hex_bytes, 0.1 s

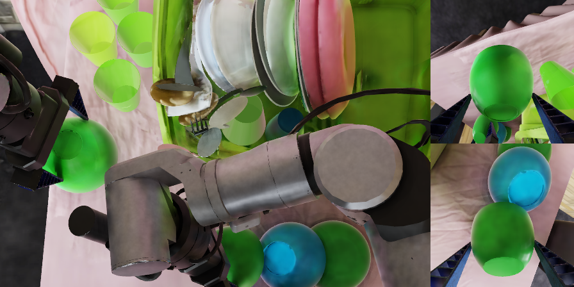R 11 906 17, 41 91 -11, 39 -28 -88, 98. L -227 860 185, 20 98 -7, 33 0 94, 102. Camera 974, 0 98 22, 100 0 0

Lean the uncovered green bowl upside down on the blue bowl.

7FD7FE8058008008000007E27CA8007E97EA81E669
